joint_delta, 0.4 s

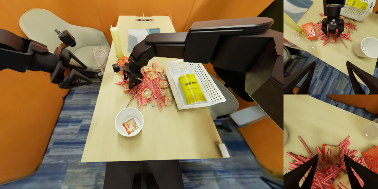R joints -78 8 100 -68 -66 50 40, 528 86 51, -20 41 -89, 92 40 -2, 68. L joints 67 -75 -73 119 82 -18 -50, 464 226 187, 29 -55 -79, -88 -47 1, 82. Torso joints 120. Base. Camera 221 24 443, 51 -2 -86, -2 -100 1

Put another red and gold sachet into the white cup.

R511493500507514496491501 B500500500
